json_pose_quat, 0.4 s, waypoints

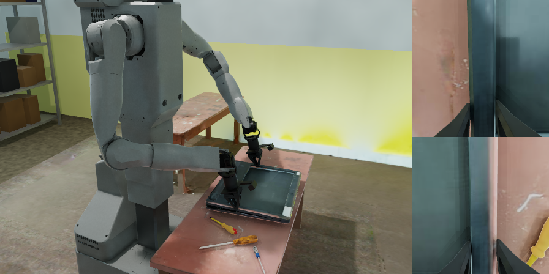R 436 14 69, 25 6 -97, 15 -99 -2, 26. L 363 462 68, 25 4 -97, 15 -99 0, 26. Base. Camera 981 -1288 893, -44 83 -34, 88 47 0
{"right": {"position": [0.436, 0.014, 0.069], "rotation": [0.020, -0.989, -0.074, -0.126], "gripper": 0.026}, "left": {"position": [0.363, 0.462, 0.068], "rotation": [0.010, -0.989, -0.074, -0.126], "gripper": 0.026}, "base": [0.000, 0.000, 0.000]}

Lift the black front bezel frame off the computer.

{"right": {"position": [0.437, 0.012, 0.079], "rotation": [0.019, -0.989, -0.077, -0.126], "gripper": 0.000}, "left": {"position": [0.363, 0.464, 0.079], "rotation": [0.008, -0.989, -0.075, -0.126], "gripper": 0.000}}
